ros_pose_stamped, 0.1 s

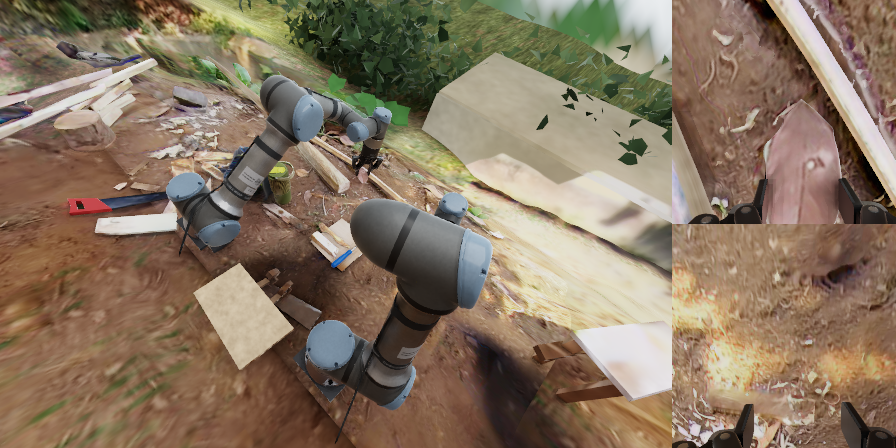R 491 -312 178, -1 0 -100, -100 -9 1, 66. L 676 171 41, -25 2 -97, 81 -55 -22, 53. Camera -111 -463 1264, 36 37 -86, 72 -70 0
right_pose: {position: {x: 0.4906, y: -0.3124, z: 0.1781}, orientation: {x: 0.739, y: -0.674, z: -0.001, w: 0.002}}
right_gripper: {position: 0.0657}
left_pose: {position: {x: 0.6764, y: 0.1711, z: 0.0407}, orientation: {x: -0.872, y: -0.472, z: 0.109, w: 0.069}}
left_gripper: {position: 0.0532}

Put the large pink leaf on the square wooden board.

right_pose: {position: {x: 0.4906, y: -0.3126, z: 0.1780}, orientation: {x: 0.739, y: -0.674, z: -0.001, w: 0.002}}
right_gripper: {position: 0.0661}
left_pose: {position: {x: 0.6756, y: 0.1702, z: 0.0426}, orientation: {x: -0.872, y: -0.473, z: 0.108, w: 0.069}}
left_gripper: {position: 0.0133}
